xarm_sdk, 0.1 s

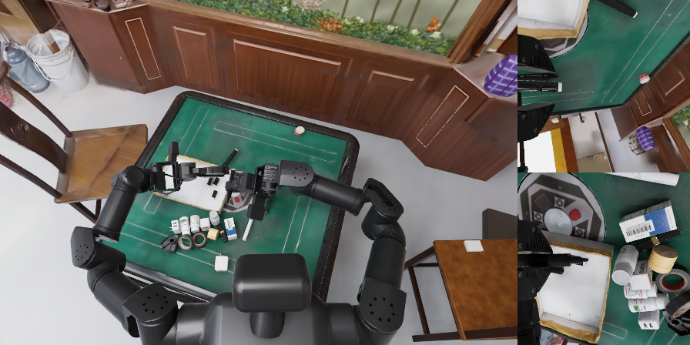R 490 108 137, 30 50 -81, 1 85 53, 16. L 543 135 162, 24 -86 -45, -25 -51 82, 39. Camera -42 26 1207, 49 -2 -87, -2 -100 1
right.set_servo_cartesian([489.9, 107.8, 136.7, 147.0, 14.3, 170.1])
right.set_gripper_position(123)
left.set_servo_cartesian([542.9, 135.2, 162.1, 118.8, -19.8, 5.3])
left.set_gripper_position(308)

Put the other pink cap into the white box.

right.set_servo_cartesian([490.0, 108.9, 137.9, 146.8, 14.3, 170.0])
right.set_gripper_position(0)
left.set_servo_cartesian([544.0, 131.9, 159.7, 118.9, -19.8, 5.3])
left.set_gripper_position(317)
